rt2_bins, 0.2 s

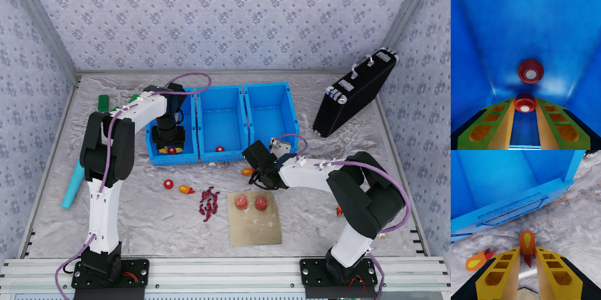R 301 -158 29, 52 -19 -83, -30 -95 2, 21. L 385 171 29, -7 1 -100, 7 -100 -2, 29. Camera -164 -2 934, 52 0 -86, -1 -100 0

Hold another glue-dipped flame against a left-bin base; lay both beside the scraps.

0 116 140 145 133 136 143 255 132 126 155 129 133 131 254
